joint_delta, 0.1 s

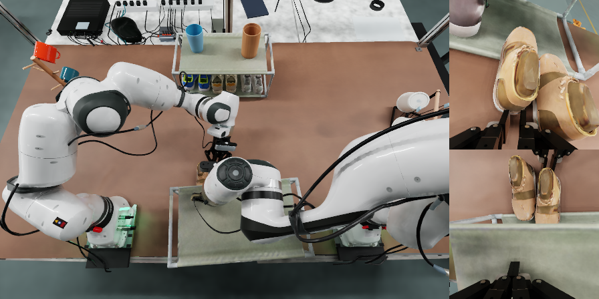R joints 53 9 33 -125 -2 148 85, 30 88 203, -3 25 -97, 4 -97 -25, 0. L joints -29 50 -28 -98 -6 104 117, 197 72 24, -72 21 -66, -3 94 34, 16. Camera -50 18 932, 35 1 -94, -1 -100 -1

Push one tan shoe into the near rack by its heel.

R504516492493475520508500 L508488493474476517491499
